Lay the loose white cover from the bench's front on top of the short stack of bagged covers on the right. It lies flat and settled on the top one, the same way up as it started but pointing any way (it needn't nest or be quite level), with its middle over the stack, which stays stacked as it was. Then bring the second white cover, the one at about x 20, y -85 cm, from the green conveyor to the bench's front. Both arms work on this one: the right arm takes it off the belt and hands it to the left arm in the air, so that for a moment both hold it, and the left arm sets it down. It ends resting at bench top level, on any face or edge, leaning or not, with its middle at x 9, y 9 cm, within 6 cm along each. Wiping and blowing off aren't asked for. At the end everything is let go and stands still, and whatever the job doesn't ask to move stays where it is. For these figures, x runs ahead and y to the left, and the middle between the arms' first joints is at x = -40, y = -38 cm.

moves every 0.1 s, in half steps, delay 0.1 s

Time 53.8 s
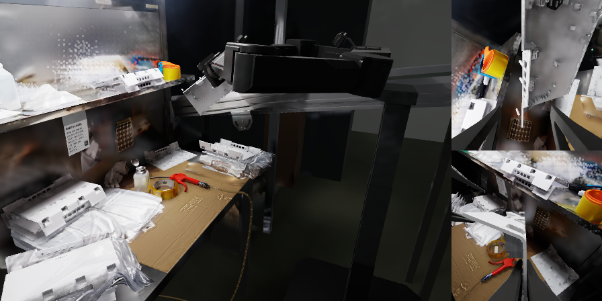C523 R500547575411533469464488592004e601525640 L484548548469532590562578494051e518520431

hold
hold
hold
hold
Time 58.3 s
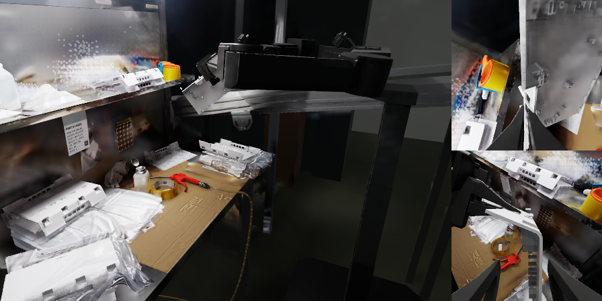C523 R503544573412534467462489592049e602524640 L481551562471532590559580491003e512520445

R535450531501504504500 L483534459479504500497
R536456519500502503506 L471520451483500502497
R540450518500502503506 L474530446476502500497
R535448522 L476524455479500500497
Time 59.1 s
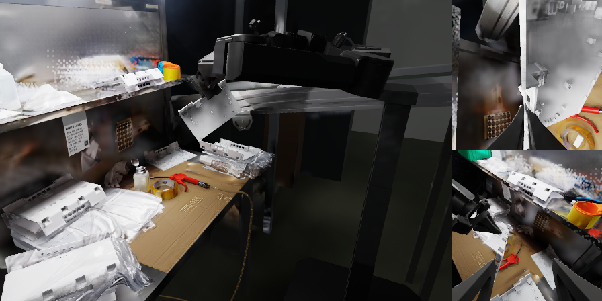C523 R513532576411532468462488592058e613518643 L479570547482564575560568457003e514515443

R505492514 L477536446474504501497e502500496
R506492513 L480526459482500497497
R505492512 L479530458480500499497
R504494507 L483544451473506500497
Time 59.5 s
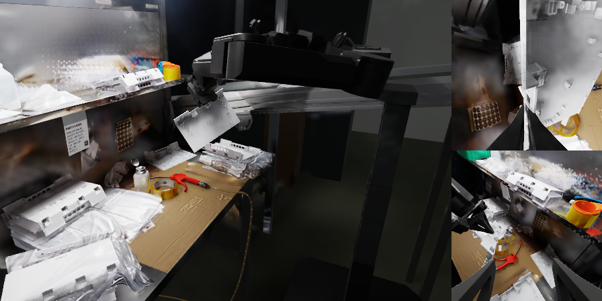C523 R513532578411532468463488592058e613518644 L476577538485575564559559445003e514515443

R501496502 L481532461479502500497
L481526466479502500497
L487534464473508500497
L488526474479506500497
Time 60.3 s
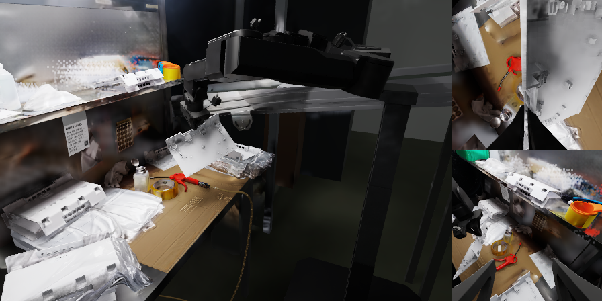C523 R513531578411532469463488592058e614518644 L471595519491594534555533423003e512514449

L490544464476506497497
L492538473479506497497
L492540470476506497497
L487546458470508499497
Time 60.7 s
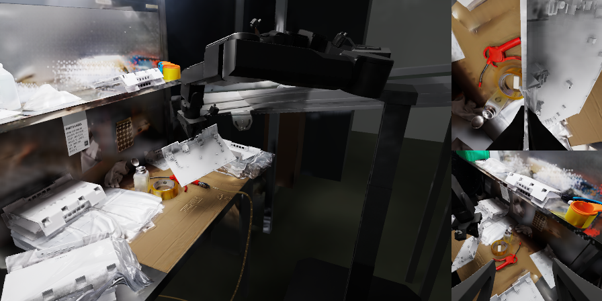C523 R513531578411532469463488592058e614518644 L469602512494598520552520417003e511517453

L491542465476504497497e490528522
L494544466476504497497e490536519
L491548465478506496497
L491534471479506497497
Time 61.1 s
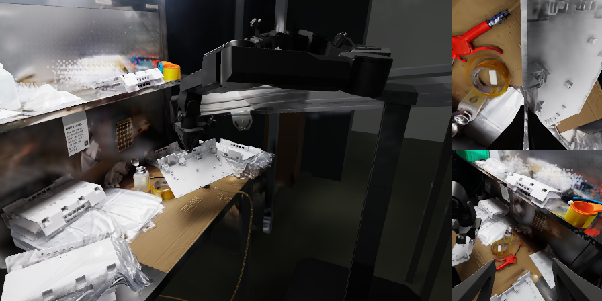C523 R513531578411532469463488592058e614518644 L467612502496600501549503413003e509521459

L491538468475506498497
L487544458470508499497e492536534
L494544463475504498497e493540525
L502552469482502495497
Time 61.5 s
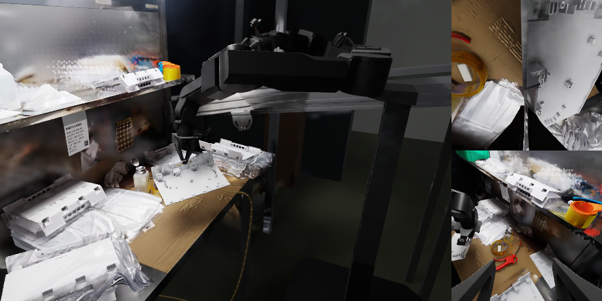C523 R513531578411532469463488592058e614518644 L464619494496598482544485411003e508525466

L489546467478506496497
L482538465476506500497
L488552465479504500497e497556524
L490562461480504499497e499570514
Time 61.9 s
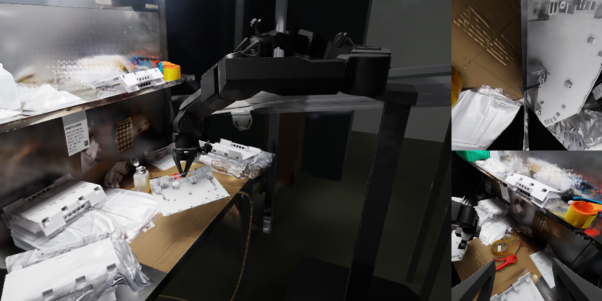C523 R513531578411532469463488592058e614518644 L463628487497595468540472413003e507533472

L496568471489498496497
L487560479489502499497
L480550486491502502497
L480546480493502504497e506558513
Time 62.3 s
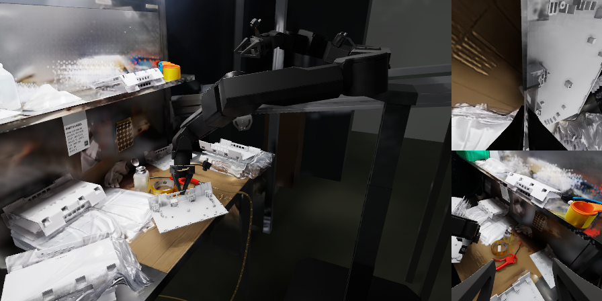C523 R513531578411532469463488592058e614518644 L462641481499592460538464415003e508545476

L491532481e506546495
L505534493503494497497
L495526494
L485520489
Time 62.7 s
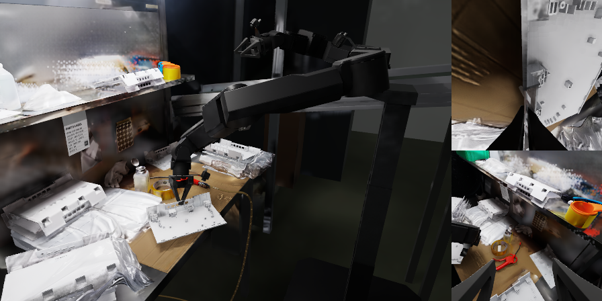C523 R513531578411532469463488592058e614518644 L460649477499591457537461416003e509554477

L490518498e507532502
L497518503e507530499
L507522508506494498497
L497516503
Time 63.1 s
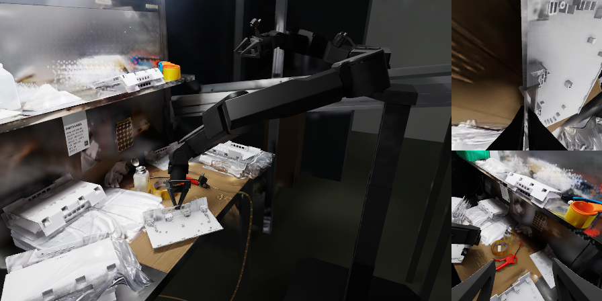C523 R513531578411532469463488592058e614518644 L459652475498590457538461416003e510559478

L493512504
L494512502
L498508501
Le502508496
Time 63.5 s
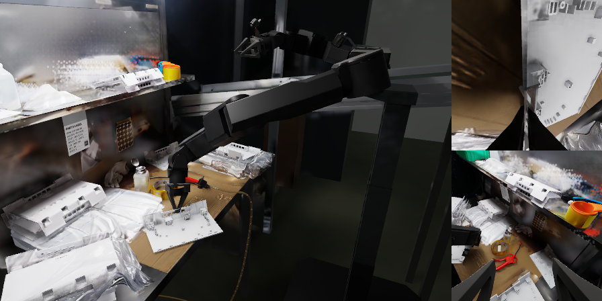C523 R513531578411532469463488592058e614518644 L458655475499590457539461416003e511561479

L500500506e500504494
L507506508
L504502502
hold
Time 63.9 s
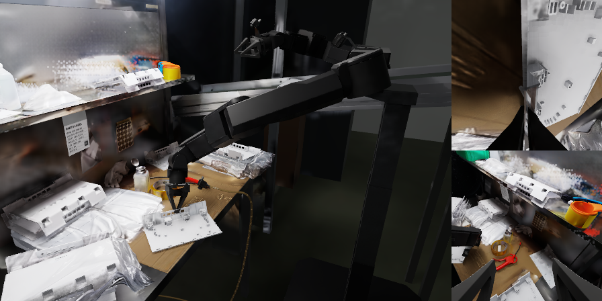C523 R513531578411532469463488592058e614518644 L458655475498590457538461416003e511562479

hold
hold
L498500501500502500529
L498502501500502500529
L501478510500500500529
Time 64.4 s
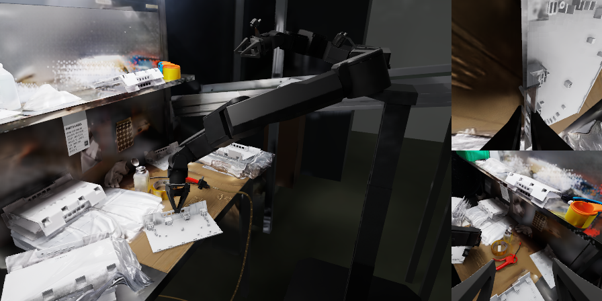C523 R513531578411532469463488592058e614518644 L458655475498590457538461416018e511562479

L502454520498500501512
L514426525503504500511
L523408511503504500507
L547406496504504499510
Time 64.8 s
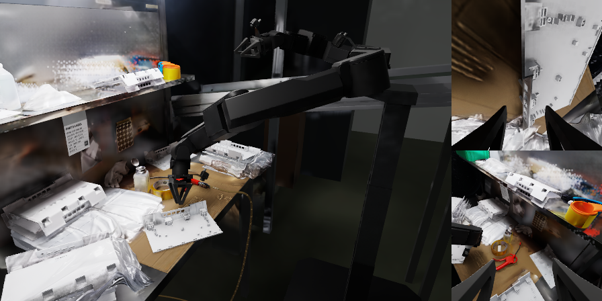C523 R513531578411532469463488592058e614518644 L460646478498589455539459417041e509555475

L561410494503504497508
L546450510506508495505
L515482514506508498500
L505502506
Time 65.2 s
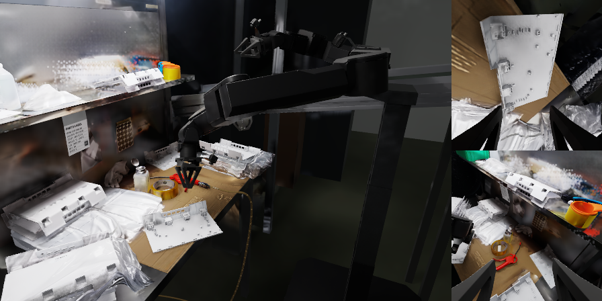C523 R513531578411532469463488592058e614518644 L468631476498590456539460417049e508543461

L504502502
L504504505
L503502503
L504502502
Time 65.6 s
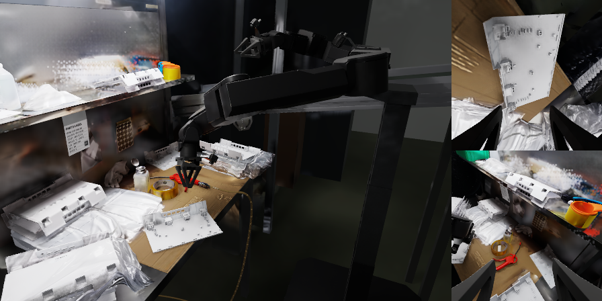C523 R513531578411532469463488592058e614518644 L468631477498590457538461416049e508543461

hold
hold
hold
hold
hold
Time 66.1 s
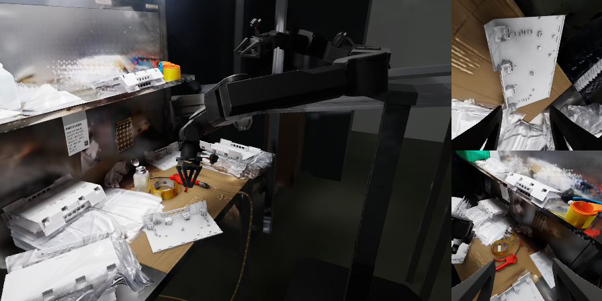C523 R513531578411532469463488592058e614518644 L468631477498590457538461416049e508543461

hold
hold
hold
hold
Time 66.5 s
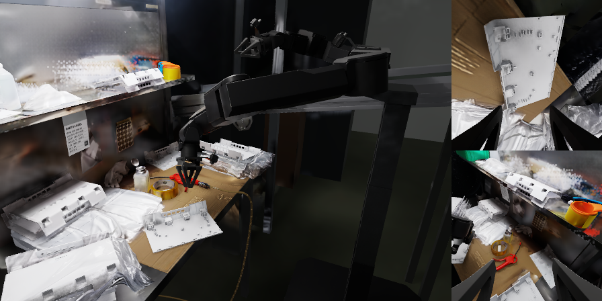C523 R513531578411532469463488592058e614518644 L469631477498590457538461416049e508543461

hold
hold
hold
hold
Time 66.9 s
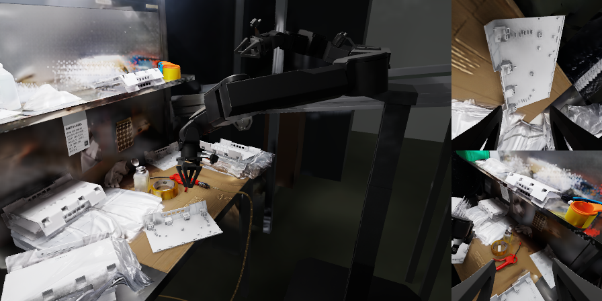C523 R513531578411532469463488592058e614518644 L469631477498590457538461416049e508543461

hold
hold
hold
hold
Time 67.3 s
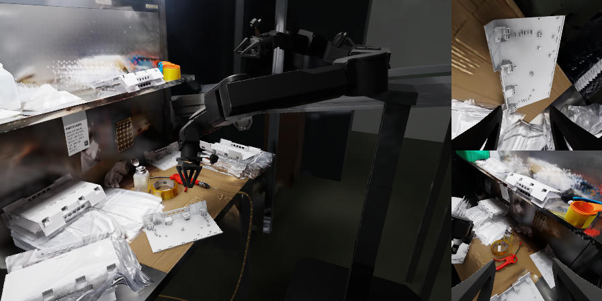C523 R513531578411532469463488592058e614518644 L469631477498590457538461416049e508543461

done
